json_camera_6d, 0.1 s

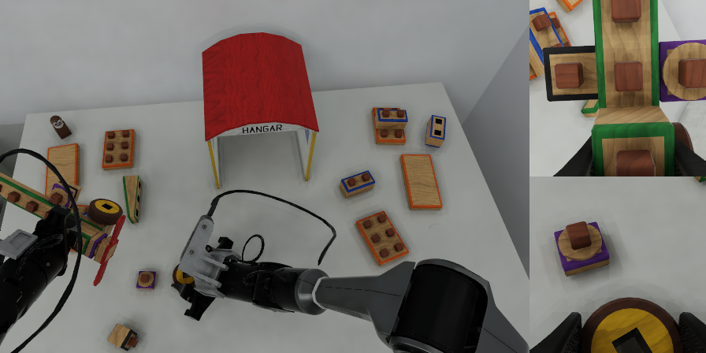R -141 177 756, -72 9 69, 35 -81 47, 51. L -295 83 626, -1 -33 94, 43 -85 -29, 31. Camera 772, 0 -51 -86
{"right": {"position": [-0.141, 0.177, 0.756], "rotation": [-0.599, -0.582, -0.550, 0.354, -0.809, 0.469], "gripper": 0.051}, "left": {"position": [-0.295, 0.083, 0.626], "rotation": [-0.903, -0.402, -0.150, 0.429, -0.854, -0.294], "gripper": 0.031}}

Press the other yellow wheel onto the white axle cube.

{"right": {"position": [-0.130, 0.156, 0.716], "rotation": [-0.612, -0.489, -0.622, 0.294, -0.871, 0.395], "gripper": 0.011}, "left": {"position": [-0.259, 0.060, 0.615], "rotation": [-0.948, -0.317, 0.017, 0.290, -0.888, -0.356], "gripper": 0.000}}
